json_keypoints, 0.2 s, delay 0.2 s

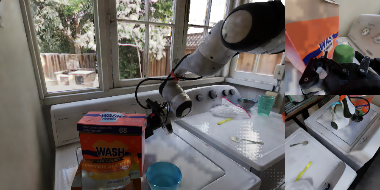R 630 267 83, 2 96 -28, 100 -3 -1, 85. Camera 34 437 465, 88 -36 -30, -38 -93 1
{"arm": {"points": [627.3, 152.0, 117.2, 578.0, 268.5, 83.7, 682.5, 265.6, 82.6]}}

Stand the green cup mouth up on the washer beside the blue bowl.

{"arm": {"points": [631.6, 154.6, 112.4, 582.8, 270.2, 75.1, 687.3, 266.9, 74.6]}}
